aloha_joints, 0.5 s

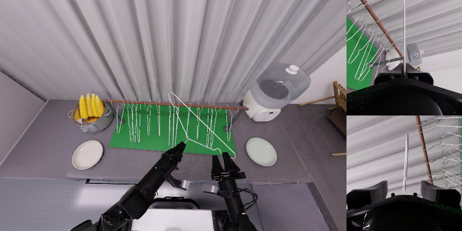R joints 54 48 -51 -87 46 10, 264 -198 368, 99 13 9, 4 31 -95, 60. L joints -58 88 -108 28 42 81, 292 -40 424, 77 -62 -19, -5 -35 94, 2. Camera 150 -9 865, 53 0 -85, 0 -100 0
[-1.008, 1.539, -1.886, 0.494, 0.741, 1.414, 0.02, 0.945, 0.833, -0.891, -1.514, 0.803, 0.172, 0.70]

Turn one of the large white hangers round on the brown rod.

[-1.009, 1.533, -1.871, 0.494, 0.729, 1.381, 0.00, 0.685, 0.888, -0.911, -1.509, 0.520, 0.223, 0.66]
